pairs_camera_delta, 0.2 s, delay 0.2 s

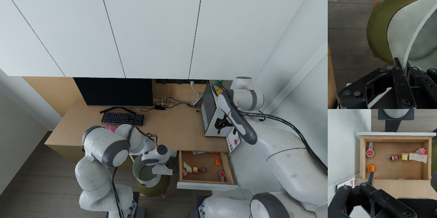R 373 150 778, 0 86 51, -100 -3 5, 87. L -25 476 1071, -4 65 76, -100 -8 1, 9. Camera 1111, -2 -66 -75

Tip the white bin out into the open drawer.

R: position x=+0 y=+0 z=+0 rotation rx=+0.0 ry=+0.0 rz=+0.1 | L: position x=+15 y=+42 z=+56 rotation rx=-0.8 ry=+0.2 rz=-1.1 grip=-8
